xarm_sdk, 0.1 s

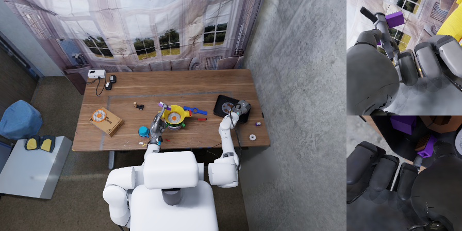R 590 -566 35, 23 -36 -90, -47 77 -43, 30, tips -51 -147 230, -49 -186 232, -17 -148 130, 6 -146 128, 25 -145 122. L 444 54 260, 55 -65 52, 67 -3 -74, 17, tips -75 152 217, -76 177 217, -37 148 124, -17 150 123, 3 155 118. Camera -130 -5 1335, 46 -2 -89, -5 -100 -1
right.set_servo_cartesian([590.1, -565.7, 35.2, -154.6, 0.5, -148.6])
right.set_gripper_position(268)
right.move_thumb(-50.7, -147.4, 230.3)
right.move_index(-48.7, -186.1, 232.1)
right.move_middle(-17.3, -147.5, 129.9)
right.move_ring(6.2, -146.5, 127.8)
right.move_little(25.0, -145.1, 122.1)
left.set_servo_cartesian([443.5, 53.7, 259.6, -54.8, 24.8, -123.4])
left.set_gripper_position(152)
left.move_thumb(-75.1, 151.9, 217.0)
left.move_index(-76.3, 177.3, 217.4)
left.move_middle(-36.6, 148.3, 124.4)
left.move_ring(-17.0, 150.2, 123.3)
left.move_little(2.7, 154.8, 118.0)

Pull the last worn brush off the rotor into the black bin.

right.set_servo_cartesian([590.3, -565.9, 35.2, -154.6, 0.5, -148.6])
right.set_gripper_position(309)
right.move_thumb(-51.2, -146.4, 230.5)
right.move_index(-49.0, -187.1, 232.3)
right.move_middle(-17.3, -147.6, 129.8)
right.move_ring(6.2, -146.3, 127.9)
left.set_servo_cartesian([443.5, 53.4, 259.6, -54.8, 24.9, -123.4])
left.set_gripper_position(0)
left.move_middle(-36.6, 148.2, 124.5)
left.move_ring(-17.0, 150.2, 123.4)
